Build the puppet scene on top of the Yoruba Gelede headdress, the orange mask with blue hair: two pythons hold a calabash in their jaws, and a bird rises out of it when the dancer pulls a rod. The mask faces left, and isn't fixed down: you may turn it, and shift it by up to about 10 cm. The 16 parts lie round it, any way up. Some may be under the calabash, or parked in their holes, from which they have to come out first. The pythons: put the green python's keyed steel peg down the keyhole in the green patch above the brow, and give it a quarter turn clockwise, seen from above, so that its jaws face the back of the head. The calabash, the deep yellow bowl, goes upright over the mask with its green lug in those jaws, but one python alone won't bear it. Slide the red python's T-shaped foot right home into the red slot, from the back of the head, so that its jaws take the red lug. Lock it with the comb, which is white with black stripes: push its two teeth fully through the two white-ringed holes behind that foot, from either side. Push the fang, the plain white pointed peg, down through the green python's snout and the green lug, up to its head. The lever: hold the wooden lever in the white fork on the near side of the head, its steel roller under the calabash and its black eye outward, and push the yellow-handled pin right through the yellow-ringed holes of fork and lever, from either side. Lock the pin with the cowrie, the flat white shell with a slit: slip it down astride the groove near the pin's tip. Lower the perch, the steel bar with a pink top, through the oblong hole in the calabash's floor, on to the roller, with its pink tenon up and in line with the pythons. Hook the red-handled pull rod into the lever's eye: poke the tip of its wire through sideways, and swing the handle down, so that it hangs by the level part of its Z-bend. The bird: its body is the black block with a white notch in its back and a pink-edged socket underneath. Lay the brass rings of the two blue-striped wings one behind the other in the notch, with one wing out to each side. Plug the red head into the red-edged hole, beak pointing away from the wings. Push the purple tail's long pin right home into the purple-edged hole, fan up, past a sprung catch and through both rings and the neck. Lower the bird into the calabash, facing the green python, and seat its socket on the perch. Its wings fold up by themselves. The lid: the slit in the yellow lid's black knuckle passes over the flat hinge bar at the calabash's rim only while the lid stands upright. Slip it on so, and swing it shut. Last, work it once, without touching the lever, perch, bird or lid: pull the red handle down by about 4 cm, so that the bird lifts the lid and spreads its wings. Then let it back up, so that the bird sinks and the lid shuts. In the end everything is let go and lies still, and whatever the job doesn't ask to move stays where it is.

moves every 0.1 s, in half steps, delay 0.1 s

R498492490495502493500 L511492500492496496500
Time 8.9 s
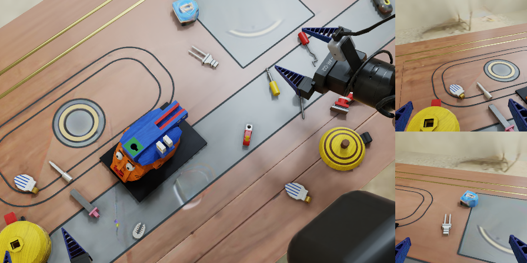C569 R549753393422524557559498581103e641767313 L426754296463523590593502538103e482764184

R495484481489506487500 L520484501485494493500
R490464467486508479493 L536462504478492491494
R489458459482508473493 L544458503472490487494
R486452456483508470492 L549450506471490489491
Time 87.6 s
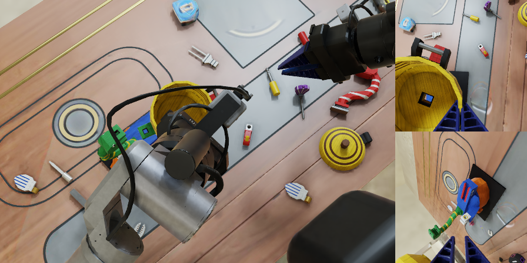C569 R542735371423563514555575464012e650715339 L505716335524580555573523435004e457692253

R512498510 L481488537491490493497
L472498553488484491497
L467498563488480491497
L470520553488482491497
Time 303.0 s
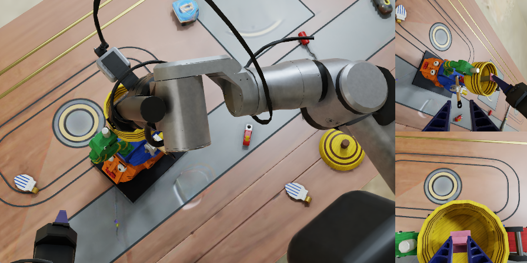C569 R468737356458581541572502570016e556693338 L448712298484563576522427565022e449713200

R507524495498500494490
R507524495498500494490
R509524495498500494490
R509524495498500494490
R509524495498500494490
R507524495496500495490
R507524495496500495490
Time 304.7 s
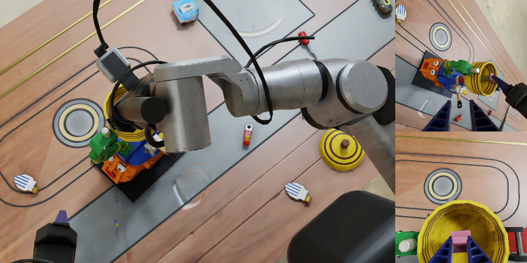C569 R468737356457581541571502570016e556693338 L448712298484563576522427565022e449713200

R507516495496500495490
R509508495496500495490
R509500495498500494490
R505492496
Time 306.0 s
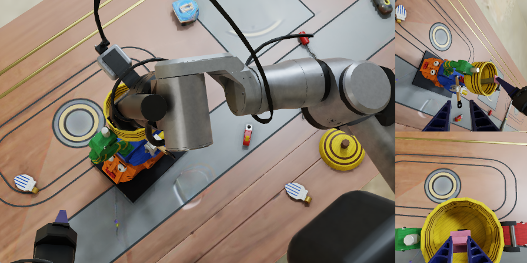C569 R469732355457580542572502569016e557691338 L448712298484563576522427565022e449713200

R499474498514502521490
R503480501515500518490
R503482501514500516490
R503492501508500510490e509512514
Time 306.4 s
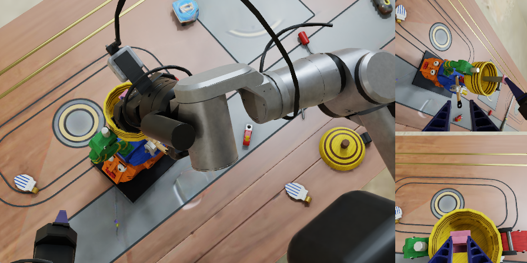C569 R469726355447569550573506568016e562690341 L448712298484563576522427565022e449713200

Re500512506
hold
hold
hold
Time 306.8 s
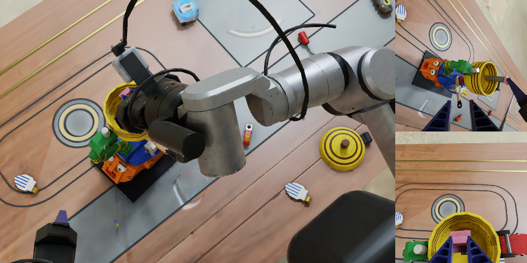C569 R469726356446566552573506568016e563692343 L448712298484563576522427565022e449713200

R499510498
R499518498496500499490
R500532500492500501490
R501538502492500501490
R503526503
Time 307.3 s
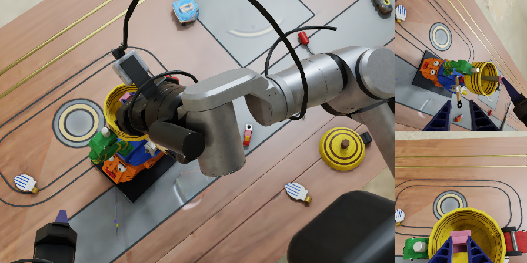C569 R469730355445568549572509569016e564694344 L448712298484563576522427565022e449713200

R501520504498502501490
R501520504496502501490
R501520504
R502516506
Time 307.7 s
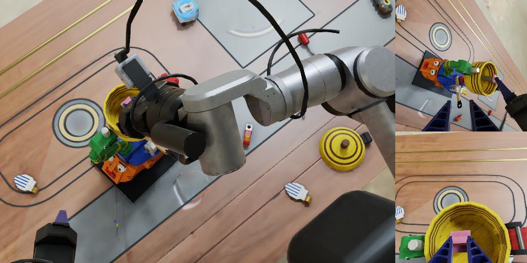C569 R469734355445569547572511568016e564696345 L448712298484563576522427565022e449713200

R501514504
R501512504
R501510504
R501512504
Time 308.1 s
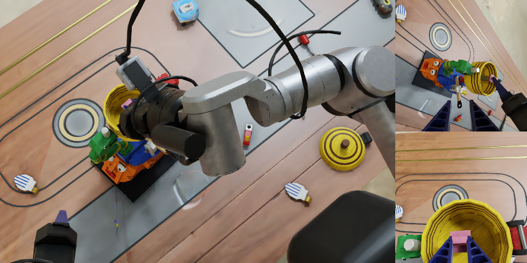C569 R469736355445569547572511568016e564697346 L448712298484563576522427565022e449713200

R503516503
R503520503
R505520502
R504520501
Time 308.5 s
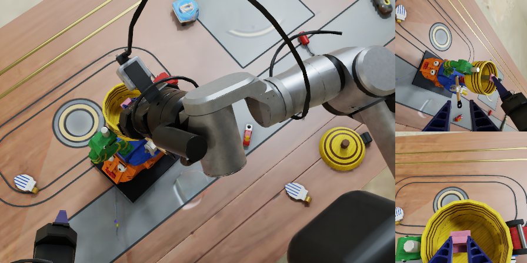C569 R468736355444567548572512568016e565698346 L448712298484563576522427565022e449713200

R504520501
R504520501
R504520501
R506520500
R506520500
R506520500
R504520501
R504520501
R506520500
R506520500
R506520500
R504514501
R504510499
R502502499
R499496498
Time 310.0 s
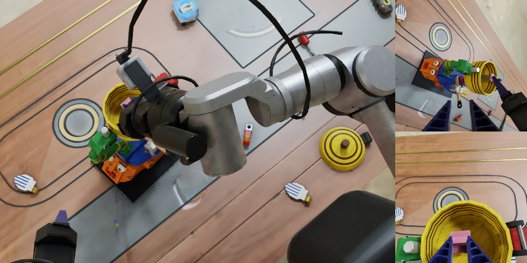C569 R468736355444568548572512568016e565698346 L448712298484563576522427565022e449713200

R503496503
R506498506
R507498508
R504500505
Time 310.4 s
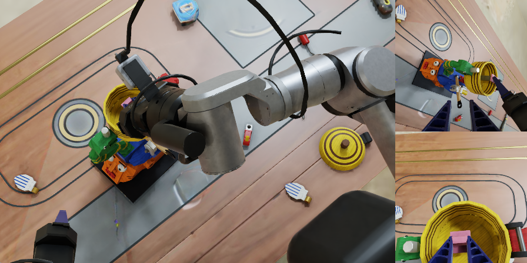C569 R469736356445569547573511568016e565697346 L448712298484563576522427565022e449713200

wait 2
R503502503
R503504503
R501506504
R501508504
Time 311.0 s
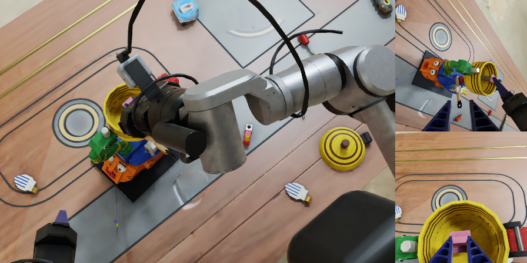C569 R469736356445569547572511568016e565697346 L448712298484563576522427565022e449713200

R501512504
R503514503
R503514503
R501514502
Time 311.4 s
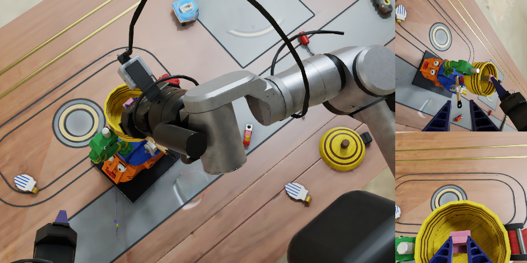C569 R469738356445569547572511568016e565698346 L448712298484563576522427565022e449713200

R501510502
R500504500
hold
hold
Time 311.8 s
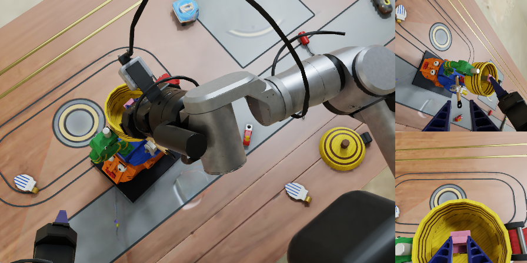C569 R469739356445569547573511568016e565699347 L448712298484563576522427565022e449713200

R500506500497498492507
R500508500495496487500
R501508502492498484500
R500508500491498482500
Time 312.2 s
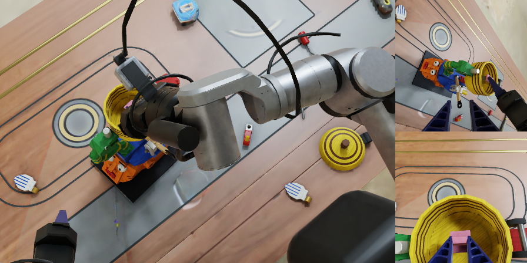C569 R469741356449573545572508569016e563698345 L448712298484563576522427565022e449713200

R500508500491498482500
R500506500491496482500
R500506500491498482500
R500508500492498484500
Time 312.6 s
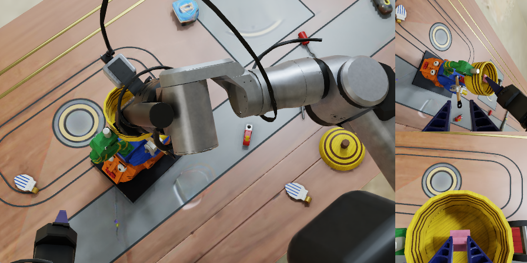C569 R469743356458582539570502571016e558697341 L448712298484563576522427565022e449713200

R500510500493498488500
R500510500495500491500
R500514500
R500516500
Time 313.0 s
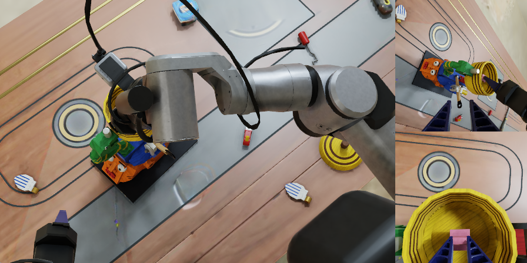C569 R469745356464587535569500572016e554697337 L448712298484563576522427565022e449713200

R502516499
R502514499
R501514502
R501512502
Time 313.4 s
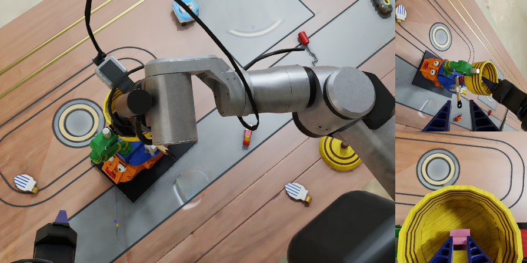C569 R469747355465587534569500572016e553698337 L448712298484563576522427565022e449713200

R501510502
R501512502
R501508502
R501504502
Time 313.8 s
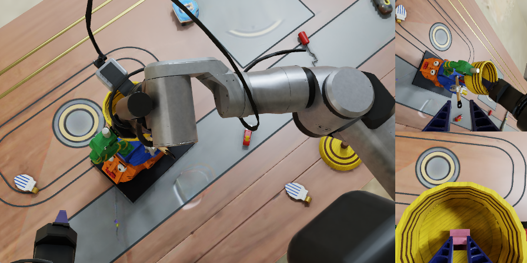C569 R469750355465587534569500572016e554699337 L448712298484563576522427565022e449713200

hold
hold
R501500502500500500514
R501500502500500500508
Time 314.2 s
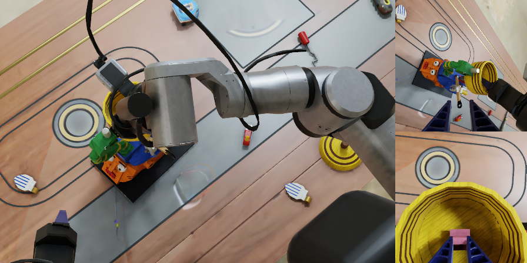C569 R469750355465587534569500572018e554699338 L448712298484563576522427565022e449713200

hold
hold
hold
hold
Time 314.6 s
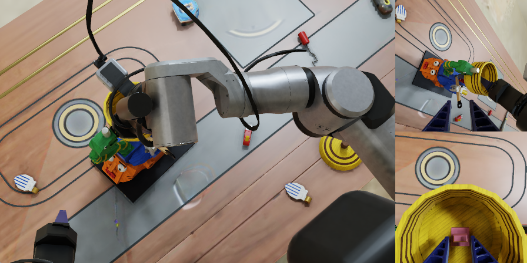C569 R469750356465587534569500572024e554699338 L448712298484563576522427565022e449713200

hold
R509484495
R515468488
R520444478
R521434471
R513454483
